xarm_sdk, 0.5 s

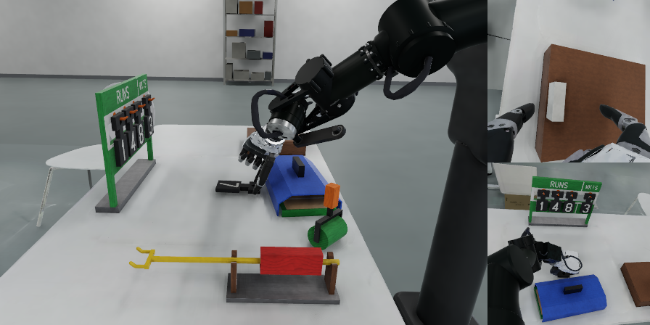R 364 -325 94, 28 47 -84, 91 16 39, 64, tips 0 87 197, 0 178 207, -11 117 143, -31 122 144, -48 130 145. L 476 32 17, 14 1 -99, 6 -100 0, 47, tips 26 95 198, 28 169 208, 31 119 145, 49 121 142, 66 128 140. Camera 427 808 370, 10 -93 -36, -99 -11 1
right.set_servo_cartesian([364.2, -325.5, 94.3, 155.0, -22.7, 110.2])
right.set_gripper_position(577)
right.move_thumb(0.0, 87.5, 196.6)
right.move_index(-0.4, 178.2, 206.5)
right.move_middle(-11.0, 117.1, 143.3)
right.move_ring(-30.5, 122.0, 144.3)
right.move_little(-47.9, 129.6, 144.6)
left.set_servo_cartesian([476.4, 31.6, 16.8, 180.0, -7.9, 3.2])
left.set_gripper_position(423)
left.move_thumb(26.0, 94.6, 198.1)
left.move_index(27.9, 169.4, 207.9)
left.move_middle(31.2, 118.9, 145.5)
left.move_ring(49.5, 121.0, 142.0)
left.move_little(66.2, 128.2, 139.7)

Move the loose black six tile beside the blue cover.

right.set_servo_cartesian([364.0, -325.6, 94.2, 154.8, -22.7, 110.2])
right.set_gripper_position(552)
right.move_thumb(0.0, 86.9, 196.6)
right.move_index(-0.4, 178.7, 206.5)
left.set_servo_cartesian([474.5, 29.5, 12.6, 180.2, -7.5, 2.8])
left.set_gripper_position(576)
left.move_thumb(25.8, 91.0, 198.1)
left.move_index(27.7, 172.6, 208.1)
